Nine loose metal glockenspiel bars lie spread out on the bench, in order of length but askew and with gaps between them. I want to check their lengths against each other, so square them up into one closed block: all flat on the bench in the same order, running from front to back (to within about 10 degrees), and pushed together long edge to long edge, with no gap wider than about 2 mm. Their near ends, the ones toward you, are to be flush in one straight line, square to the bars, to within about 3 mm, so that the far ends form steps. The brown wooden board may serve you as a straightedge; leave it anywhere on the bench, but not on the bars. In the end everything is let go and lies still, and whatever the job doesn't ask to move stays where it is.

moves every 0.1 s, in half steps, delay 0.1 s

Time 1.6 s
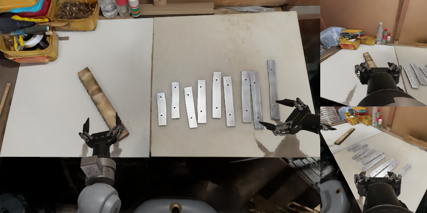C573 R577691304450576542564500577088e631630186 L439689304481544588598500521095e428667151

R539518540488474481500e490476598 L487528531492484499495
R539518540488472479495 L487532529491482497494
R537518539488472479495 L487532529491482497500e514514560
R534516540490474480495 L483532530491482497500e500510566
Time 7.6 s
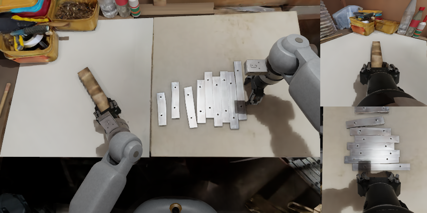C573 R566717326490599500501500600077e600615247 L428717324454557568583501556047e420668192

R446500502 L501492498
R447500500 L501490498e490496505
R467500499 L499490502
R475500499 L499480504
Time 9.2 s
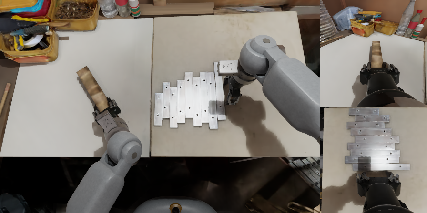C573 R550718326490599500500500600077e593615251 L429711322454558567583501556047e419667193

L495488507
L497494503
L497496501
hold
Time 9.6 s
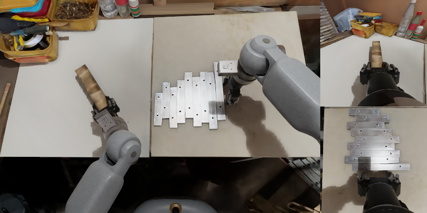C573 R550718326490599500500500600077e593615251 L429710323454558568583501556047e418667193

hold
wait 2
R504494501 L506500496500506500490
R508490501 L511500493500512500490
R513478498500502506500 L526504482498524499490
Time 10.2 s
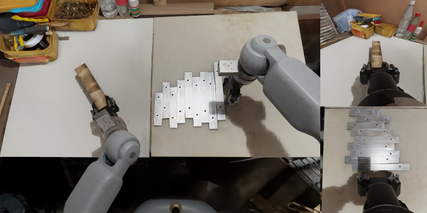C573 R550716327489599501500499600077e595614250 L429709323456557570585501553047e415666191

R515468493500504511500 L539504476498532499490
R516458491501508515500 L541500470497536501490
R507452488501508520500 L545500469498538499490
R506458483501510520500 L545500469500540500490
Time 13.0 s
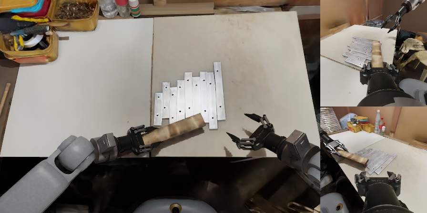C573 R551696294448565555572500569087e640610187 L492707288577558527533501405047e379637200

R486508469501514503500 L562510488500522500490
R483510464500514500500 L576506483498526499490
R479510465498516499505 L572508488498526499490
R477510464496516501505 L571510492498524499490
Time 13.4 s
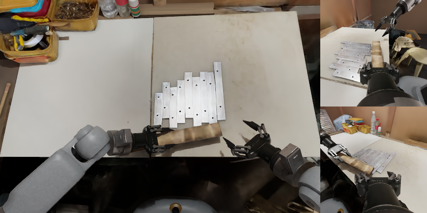C573 R548696289455564562581499559088e640610185 L508708285581558512513502401047e388642210

R475510463496514501500 L567512490497522501490
R469512461494516498500 L552522491497518501490
R462516457492520497500 L539534493498514499490
R453514453492520499500 L515542495497506501490e530520506
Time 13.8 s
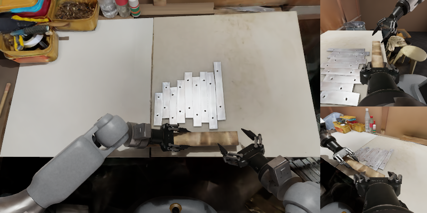C573 R545698284464566566587499549091e639613184 L519710284582558501501502400047e396645218

R455516454492520499500 L503538497e518518496
R455516454492520499506 L498520499498498499527
R455516454490520498506 L501508498498500499527
R454514456490522498506 L503502499498500499524
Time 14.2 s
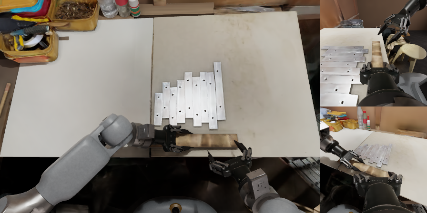C573 R537701275479571567595499532096e633626186 L519715284581558500499501400065e399647218

R454514458491522501500 L501504496498500499508
R453518460491520501500 L492490497
R457520465489520500500 L486478497
R459524479491516501500 L468460499
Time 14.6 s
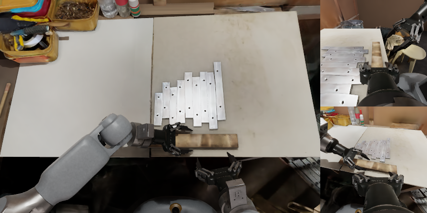C573 R529703268490575565599500515098e624641188 L518714284581558500499501400072e398646218

R465526492492512499500 L460448498
R476524496494510500500 L461454501
R478522503496508501500 L462458499500500500507
R482526508494506500500 L453458496498500499507
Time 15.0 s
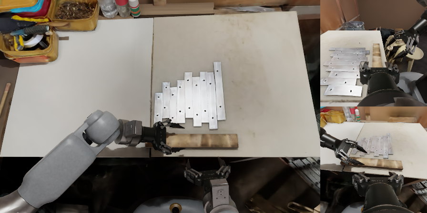C573 R524707268495578562600500508098e614650190 L510705284582558500499501400074e391641216

R481526512494506500500 L442456501500500500505
R486520516496506499500 L445456499500500500507
R484520514496506499500 L446454497500502500506
R488520517 L448456498
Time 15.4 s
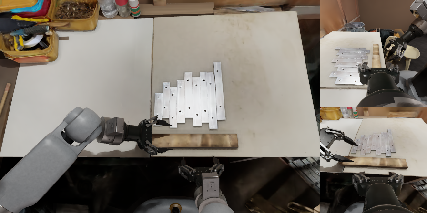C573 R520711269497580560600500504098e609654192 L499697284581558500499500400082e384636213

R491514512 L470472502
R495512509498502499500 L475478499501500498505
R490512509 L472476494499500497505
R492514510498504499500 L467478499
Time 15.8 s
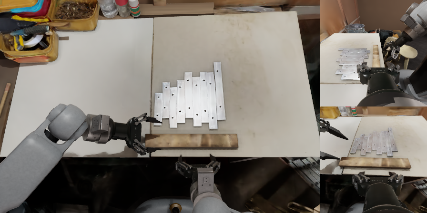C573 R518713272498581559600500503098e606656194 L492691284582558500499501400087e380632211

R495512509 L478482496
R495510507 L482486496
R496508505 L486490497
R496506505498502499500 L490492498e498502493
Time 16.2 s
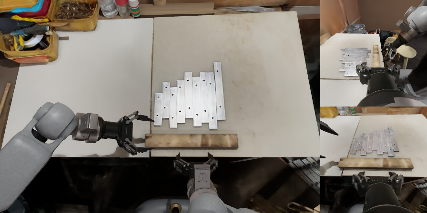C573 R517715273499581558600500501098e603658195 L487687284582558500499501400089e377629209

R496506505 L491492497e498502493
R496506505 L491492497
R496508505 L489494494
R496508505498502499500 L489494496
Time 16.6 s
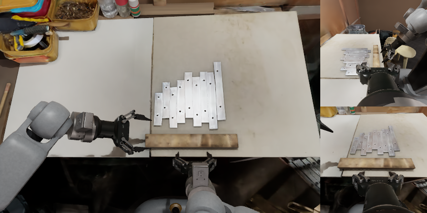C573 R517716274500582557600500500098e602659196 L485685284582558500499501400089e376628208

R497506503 L493496495
L499500496
L501502496
L501502496
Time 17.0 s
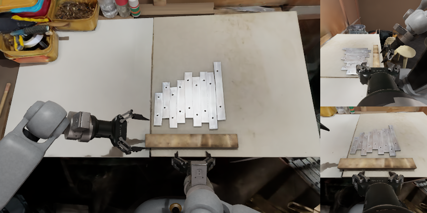C573 R516717274500582557600500499098e601659196 L483684284582558500499501400089e376627208

L501502496
L501502496
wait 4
R502500513
R502500529
R504498542
R505498546
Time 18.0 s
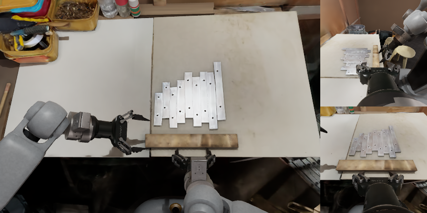C573 R516717278501583556600500500098e600659198 L484684284582557500499501400089e376627207

R505498551
R505500551
R505500551e503484539
R505498551e504482542
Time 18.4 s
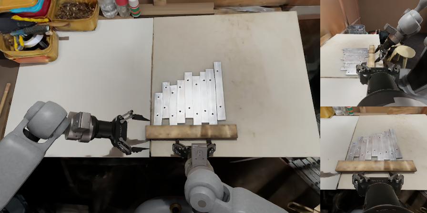C573 R517717288500583556600500499098e599658204 L484684284582557500499501400089e376627207

R508496550
R508500543
R504500536
R505498534e504482529
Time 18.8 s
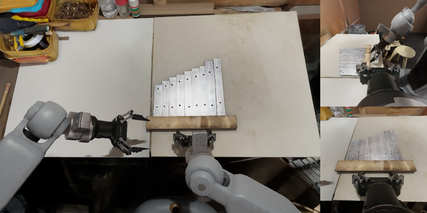C573 R518717296501583556600500500098e599655210 L484684284582557500499500400089e376627207

R502488511498500499500e511480527
R503480492496498499500
R499456485489498500500
R498436487483500500500
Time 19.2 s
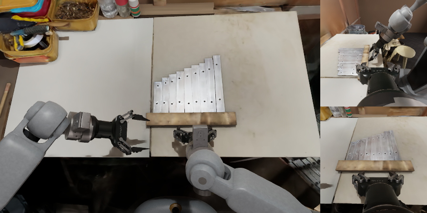C573 R518715296501585553600499500098e599652215 L484684284582557500499500400089e376627207

R498414506482500502500e503458563
R493414508482500504500e513428588
R505430517490500498500
R506454513494500498500
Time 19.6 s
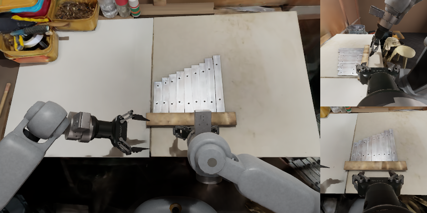C573 R518699295500592540600500500098e600643226 L484684284582557500499500400089e376627207

R503482503e513454534
R504494506e509476516
hold
R501504496
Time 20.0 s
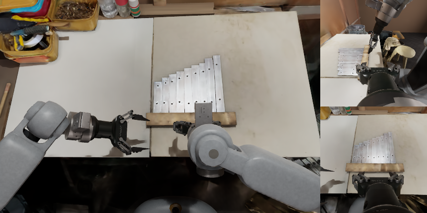C573 R518696296500592539600500500098e602636232 L484684284582557500499500400089e376627207

hold
hold
hold
hold
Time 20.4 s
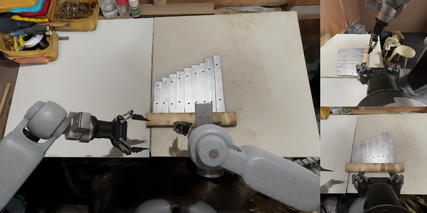C573 R518697296500592539600500500098e602636232 L484684284582557500499500400089e376627207

hold
hold
hold
hold
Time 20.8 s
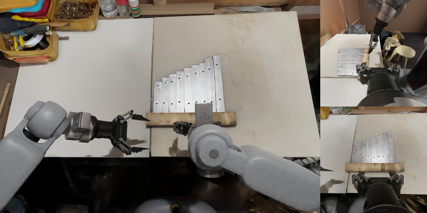C573 R518697296500592539600500500098e602636232 L484684284582557500499500400089e376627207

hold
hold
hold
hold
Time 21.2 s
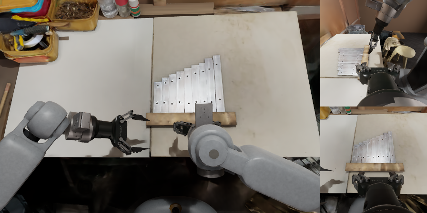C573 R518697296500592539600500500098e602636232 L484684284582557500499500400089e376627207

done
